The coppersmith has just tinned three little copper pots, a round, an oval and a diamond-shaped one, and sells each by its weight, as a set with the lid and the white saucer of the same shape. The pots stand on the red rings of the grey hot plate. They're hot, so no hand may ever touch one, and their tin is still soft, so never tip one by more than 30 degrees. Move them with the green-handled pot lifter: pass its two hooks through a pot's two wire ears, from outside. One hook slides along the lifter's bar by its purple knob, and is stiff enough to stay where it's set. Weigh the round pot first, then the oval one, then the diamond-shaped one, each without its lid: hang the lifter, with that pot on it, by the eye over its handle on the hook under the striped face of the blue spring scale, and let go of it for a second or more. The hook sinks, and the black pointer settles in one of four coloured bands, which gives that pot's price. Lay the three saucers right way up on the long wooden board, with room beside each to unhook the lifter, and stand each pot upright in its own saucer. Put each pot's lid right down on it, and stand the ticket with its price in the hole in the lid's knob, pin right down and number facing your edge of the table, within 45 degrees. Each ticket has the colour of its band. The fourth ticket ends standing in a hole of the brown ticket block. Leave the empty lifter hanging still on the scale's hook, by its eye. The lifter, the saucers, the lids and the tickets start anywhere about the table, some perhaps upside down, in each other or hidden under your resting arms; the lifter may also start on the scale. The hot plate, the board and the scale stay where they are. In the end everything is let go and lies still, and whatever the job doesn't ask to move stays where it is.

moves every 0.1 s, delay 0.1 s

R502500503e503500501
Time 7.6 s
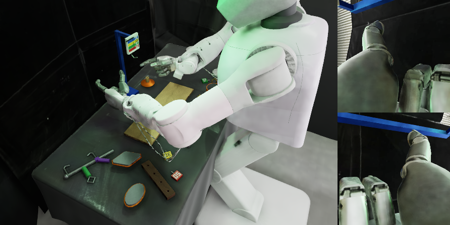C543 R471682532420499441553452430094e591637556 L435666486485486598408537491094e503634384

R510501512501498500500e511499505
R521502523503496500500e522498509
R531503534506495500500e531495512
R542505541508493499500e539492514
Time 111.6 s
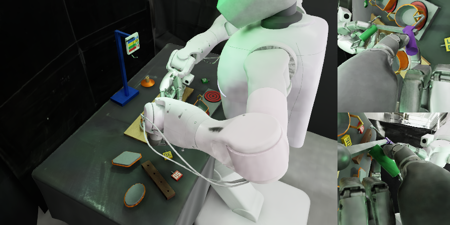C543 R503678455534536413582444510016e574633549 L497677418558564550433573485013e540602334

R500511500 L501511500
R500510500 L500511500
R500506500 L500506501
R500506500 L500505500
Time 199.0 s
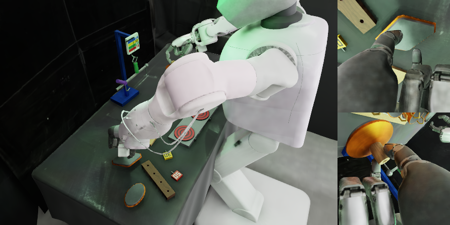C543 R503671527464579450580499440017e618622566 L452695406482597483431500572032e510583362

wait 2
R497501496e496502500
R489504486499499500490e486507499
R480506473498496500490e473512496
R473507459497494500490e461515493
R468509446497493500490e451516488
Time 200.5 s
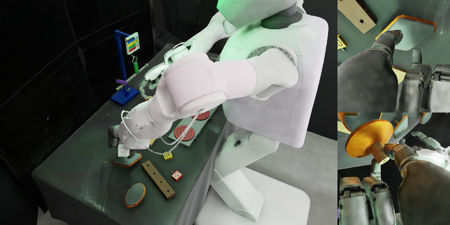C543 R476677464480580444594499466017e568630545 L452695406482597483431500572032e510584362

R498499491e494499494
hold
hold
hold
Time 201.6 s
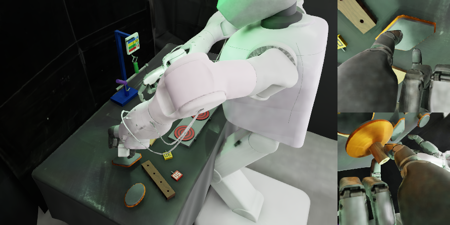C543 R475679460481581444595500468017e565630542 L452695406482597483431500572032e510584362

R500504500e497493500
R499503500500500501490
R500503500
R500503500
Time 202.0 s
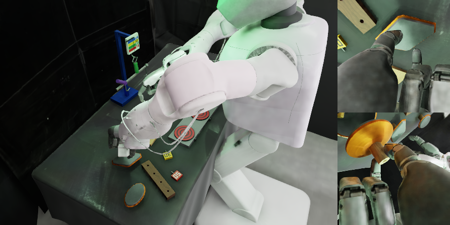C543 R475680460481581444595500468017e564628542 L452695406482597483431500572032e510584362

R500503500
R500503500
R500503500e497494500
R500503500e496493500
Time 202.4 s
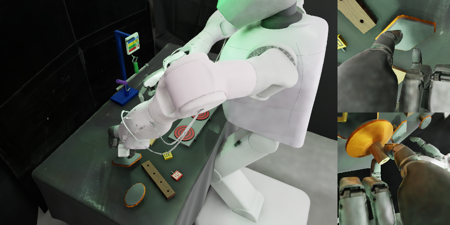C543 R475682460481581444595500468017e564629542 L452695406482597483431500572032e510584362

R499502501
R499502500
R500503500
R500503500
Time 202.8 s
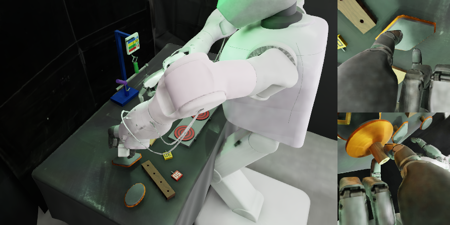C543 R475683460481581444595500468017e563627542 L452695406482597483431500572032e510584362

R500503500
R500503499e497494499
R500503500e496493499
R499502500
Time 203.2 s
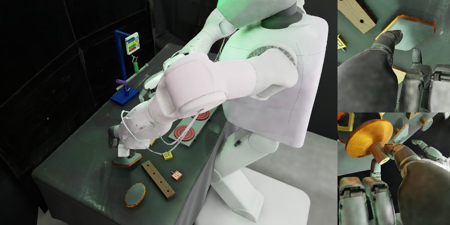C543 R475684460481581444595500468017e562627541 L452695406482597483431500572032e510584362

R500503500
R500503499
R499503500
R500503500
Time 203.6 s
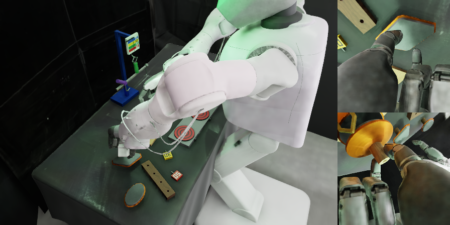C543 R475686460481581444595500468017e562626541 L452695406482597483431500572032e510584362

R500503500e497494499
R500503500e496493498
R499502500
R500502500
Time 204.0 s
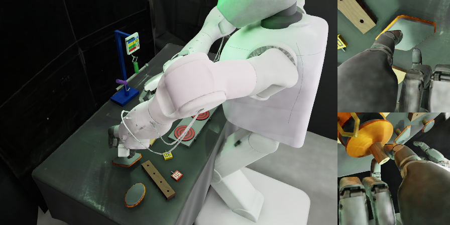C543 R475687461481581444595500468017e561625540 L452695406482597483431500572032e510584362

R500502499
R500503499
R500504500
R500504500
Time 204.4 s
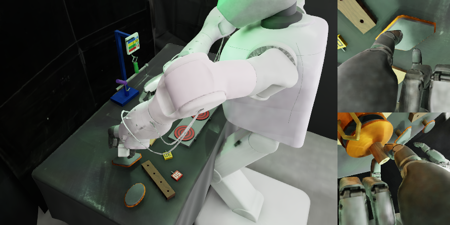C543 R475688460481581444595500468017e561625540 L452695406482597483431500572032e510584362

R500502500e496494498
R500502500e496493498
R499502500
R499503500
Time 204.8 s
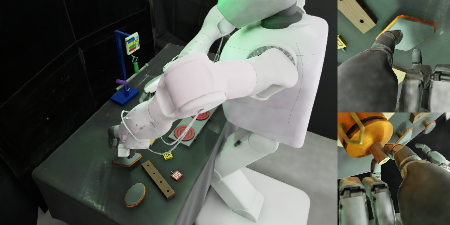C543 R475689461481581444595501468017e560624539 L452695406482597483431500572032e510584362

R500503499
R500503499
R500503500
R500503500e497495498
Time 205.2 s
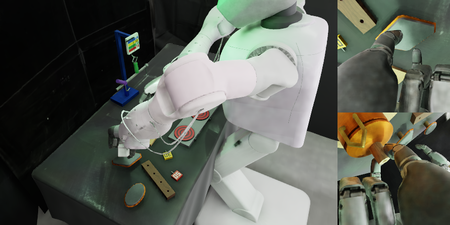C543 R475691460481581444595500468017e560625539 L452695406482597483431500572032e510584362

R500503500e496494498
R500502500
R500500500
hold
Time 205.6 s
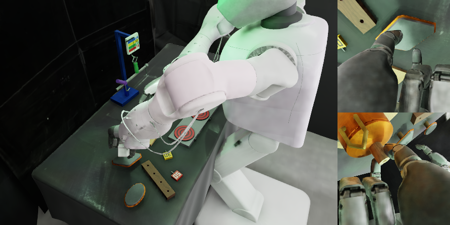C543 R475691460481581444595501468017e559623538 L452695406482597483431500572032e510584362

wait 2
R500501500500500500520 L500500500500500500540
R500501500500500500520 L500500500500500500540
R500500500500500500515 L500500500500500500538
L500500500500500500524
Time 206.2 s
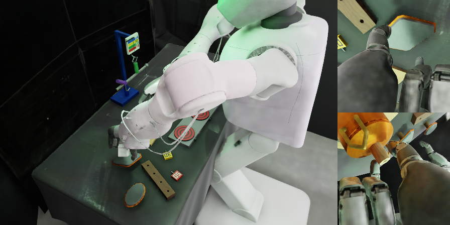C543 R475691460481581444595501468030e559623538 L452695406482597483431500572076e510584362

L500500500500500500510
hold
hold
hold
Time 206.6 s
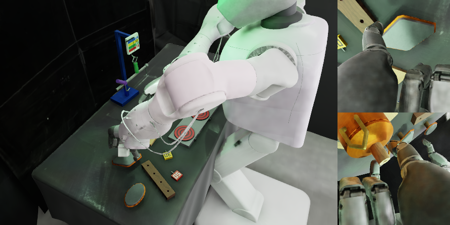C543 R475691460481581444595501468031e559623538 L452695406482597483431500572092e510584362

hold
R501495502 L499503500
R501489503 L499506500
R500489504 L499506500
R501489504498500499500 L499505500
R501487503497500499500 L499505500
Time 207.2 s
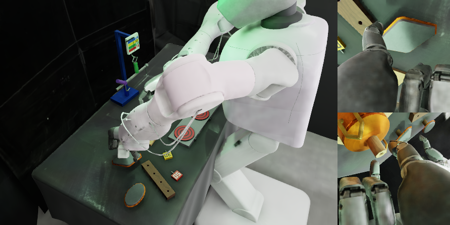C543 R475687461481580444595500468031e559621540 L452697406482597483431500572092e509585362

R501486503497500499500e501489505 L499504499
R501487503497500499500e501488505 L499504499499499501500
R500486504497501499500 L499505500
R501489503 L500504500
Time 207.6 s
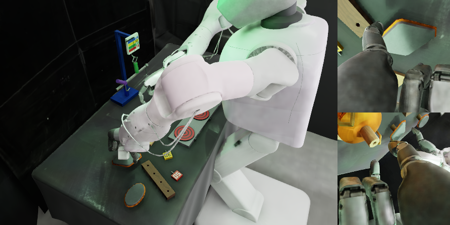C543 R476682463482578440595497468031e561618543 L452699406482597482430500572092e508586363

R501489503496500498500 L499504500
R501488503494500497500 L499504500
R501487504494501498500 L500505500
R502487504494501498500 L499505500
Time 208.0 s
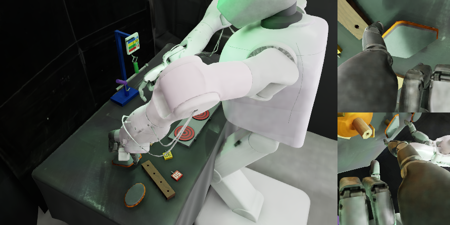C543 R476676464484574435594492468031e563616545 L452700406482597482430500571092e507587364

R502487504494500497500 L499504500
R501492502496500498500e501494503 L499503500
R502493504492501497500e505498505 L499506499
R503490506486501495500 L499509499
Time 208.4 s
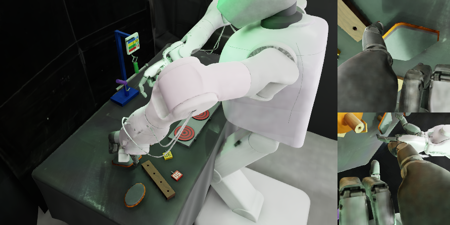C543 R477672465486568428594485468031e565615548 L451702406481597482430500572092e506588365

R502495506491501496500 L500506500
R502494506491501496500 L500505500
R504491507486501494500 L499507500
R504491509484501493500 L500505500
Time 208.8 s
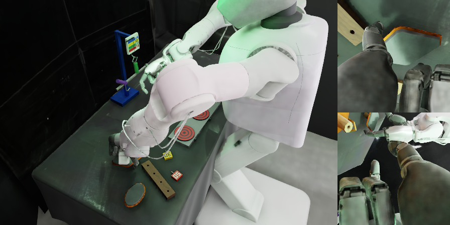C543 R478668467490555417592473471031e569618551 L451705406481597482430500572092e505590366

R504490509484501493500
R504491509485501493500
R504491509485501493500
R504490509484502494500
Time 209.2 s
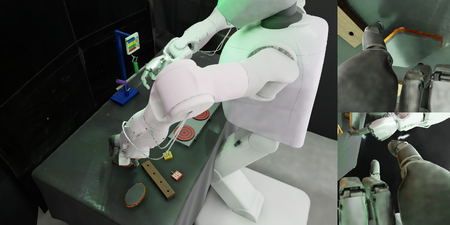C543 R480664471493534406588458478031e574622553 L451706406481597482430500572092e505591366

R504491509484502494500
R504491508484501493500
R504490508484501493500
R504491509484501493500
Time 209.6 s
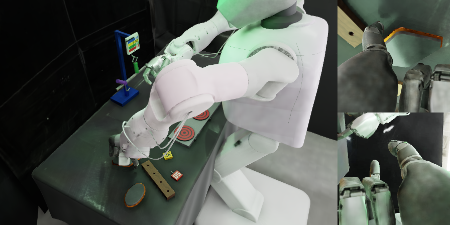C543 R482659474493511401583445488031e578625555 L451706406481597482430500572092e505591366

R503491509485501493500
R504491508485501493500
R504490508484501493500
R503492507486501494500
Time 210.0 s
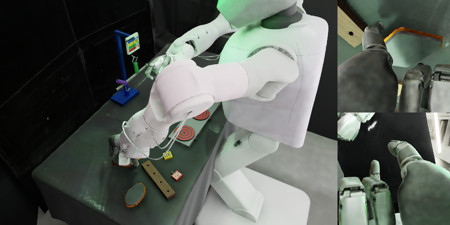C543 R484655478492487401576435502031e581629556 L451706406481597482430500571092e505591366

R503493506489501496500
R502497504494501498500 L500500500500500500460
L500500500500500500460
L500500500500500500460
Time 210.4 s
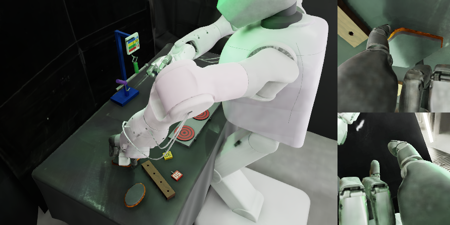C543 R485653480489475404573432510031e584630556 L451706406481597482430500572069e505591366

L500500500500500500460
L500500500500500500460
L500500500500500500460
L500495502502499499490
L500490503504498498490
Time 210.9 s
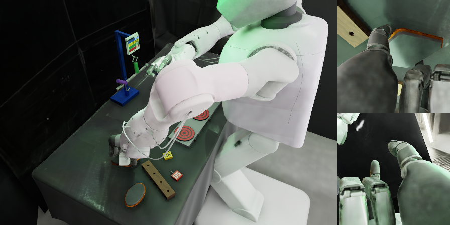C543 R485653480489475404573432510031e584631556 L451706406482597483430500571069e505590366

L499489503504499498490
L500493502
L500493501502499499490
L500492502503499499490
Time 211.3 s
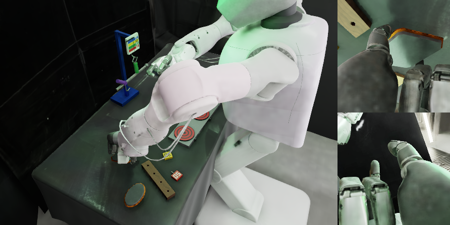C543 R485653480489475404573432510031e584631556 L451702407484598487429498570069e507589364

L500492502503499499490
L500493502
L500494502502499499490
L500494502
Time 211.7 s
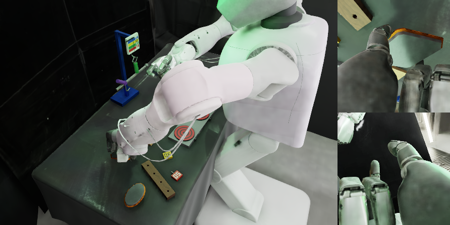C543 R485653480489475404573432510031e584631556 L451699408486598490428496569069e508588362

L500495501502500499490
L500496501
L500497501501500499490
L501497501
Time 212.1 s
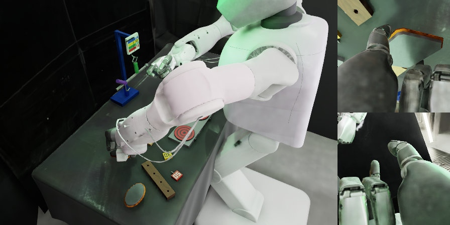C543 R485653480489475404573432510031e584631556 L451697409487599493427495568069e509588361

L501496501501499499490
L500497501
L500497500501500499490
L500497501
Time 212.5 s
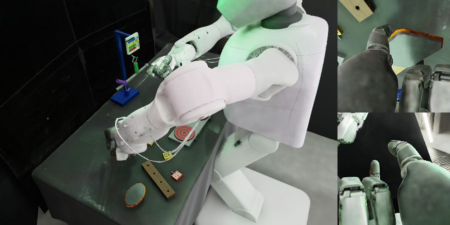C543 R485653480489475404573432510031e584631556 L451695409488599494427495568069e510587360

L500497501501499500490
L500496501502499499490
L500497500
L500497500
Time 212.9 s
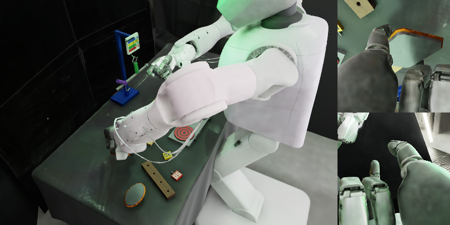C543 R485653480489475404573432510031e584631556 L451694410489599496426495567069e511587359

L500497501501500500490
L501497501
L501497501501500499490
hold
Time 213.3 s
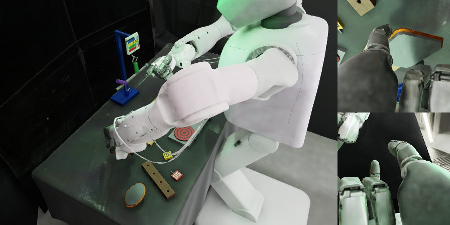C543 R485653480489475404573432510031e584631556 L451693410489599497426494567069e511587358

hold
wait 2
L504498510504499499490e501502498
L516490537515496495490e504507493
L529475567526492491490e507512487
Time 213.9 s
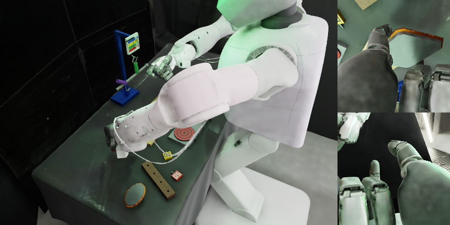C543 R485653480489475404573432510031e584631556 L453691414492600504424492565069e512588357

L537456583534491487490e511515483
L539438583538491485490e513517482
L539427572536492484490e515517482
L535427554531493485490e515516483
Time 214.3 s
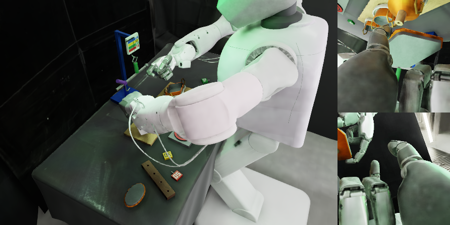C543 R485653480489475404573432510031e584631556 L470670448509585552414480547069e516594350

L528439535524495488490e513512487
L516463518514498493490e508507492
L506487506505499498490e503503497
L501498501
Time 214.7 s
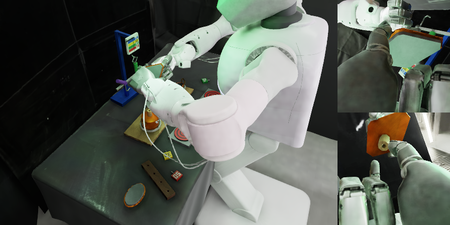C543 R485653480489475404573432510031e584631556 L480649461517564575408482536069e521598346

hold
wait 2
R498496495500499499507
R497493490501498498507
R497493489
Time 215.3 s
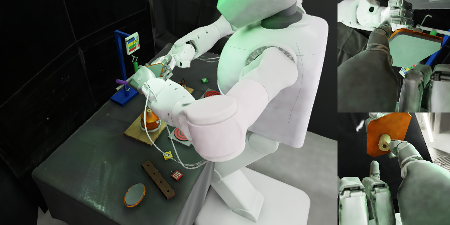C543 R484652479490475404572432510035e583630556 L480648461516564575408482535069e521598345

R497494489
R498495489500499499500
R498496490
R498497491
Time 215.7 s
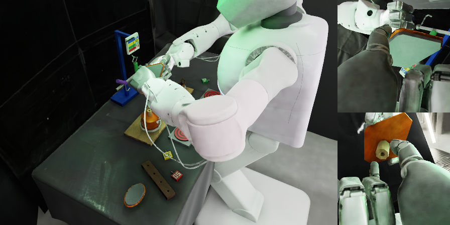C543 R483649474491475404571431511037e581630555 L480648461516564575408482535069e521598346

R499497492
R499498494
R499499497500500500461
R500500499500500500461
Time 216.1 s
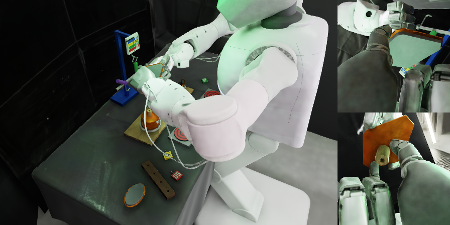C543 R483648471491475404571431511037e579630554 L480648461516564575408482535069e521598346

R500500500500500500486
R500500500500500500486
R500500500500500500486
L500500500500500500529
L500500500500500500529
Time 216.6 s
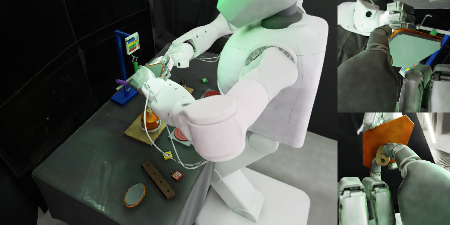C543 R483648471491475404571431511017e579630554 L480648461516564575408482535069e521598346

L500500500500500500521
hold
hold
hold
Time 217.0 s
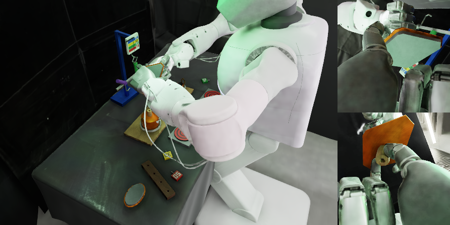C543 R483648471491475404571431511017e579630554 L480648461516563576408482535092e521599345

hold
R500496500 L500495496
R500492500 L499489493
R500488500 L497483491
R500487500 L496480489
R499486500 L496479488
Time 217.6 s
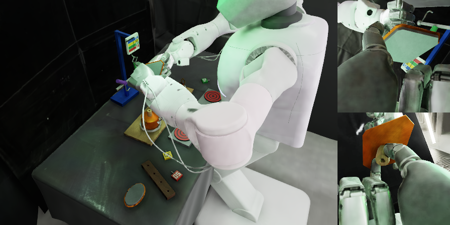C543 R483645471491475404571431511017e579628555 L479643458517564575408482535092e526601342

R499486500 L497479488
R500488500 L497482490
R500490500 L497485492
R500494500 L499492495
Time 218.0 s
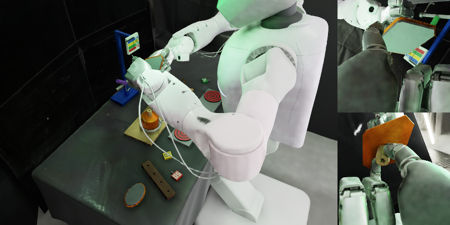C543 R483639471491475404571431511017e579627556 L478635454516564575408482535092e532606338

L500498499
hold
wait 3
L499502499e500500500
L496508495498499501500e501500500
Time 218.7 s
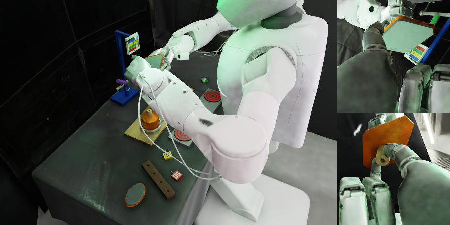C543 R483638471491475404571431511017e580626556 L477633453516564576408482535092e533607337

L492515490496498502500e502501499
L489523485494497502500e503501499
L487530480492497503500e504501498
L485536475490496504500e505501498
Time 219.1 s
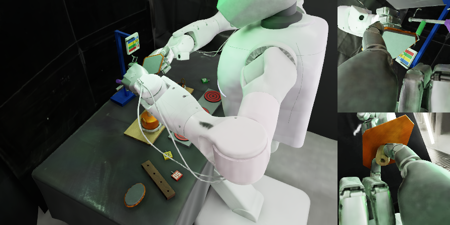C543 R483638471491475404571431511017e580626556 L473641448511569571408481533092e534608337

L484540469488495504500e506500497
L485544463486496504500e507499497
L487548457484496504500e507498497
L490548452482496504500e508496497
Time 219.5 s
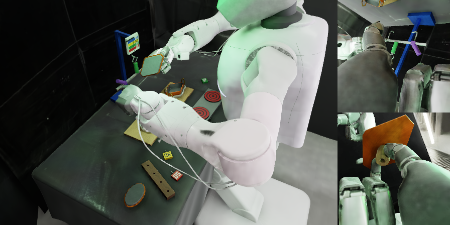C543 R483638471491475404571431511017e580626556 L466658433501582557407480531092e536608336

L492549448481497504500e507494497
L495548444480499503500e506493497
L499544441479500503500e506492497
L502541440479500502500e506491498
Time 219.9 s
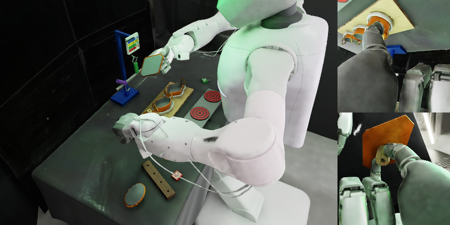C543 R483638471491475404571431511017e580626556 L462678410493595530407483533092e539605334

L503535441479501502500e504490499
L504530443480503502500e503490499
L505525446481503501500e502490500
L506519452483504500500e501490500
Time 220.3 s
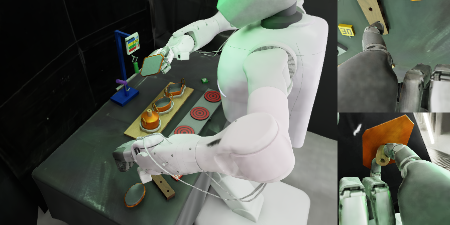C543 R483638471491475404571431511017e580626556 L462692385489599500409490540092e541601334

L506515459485504500500e500492501
L506511468488503500500e500493501
L504507476492502500500e499495501
L502504486495502499500e499497500
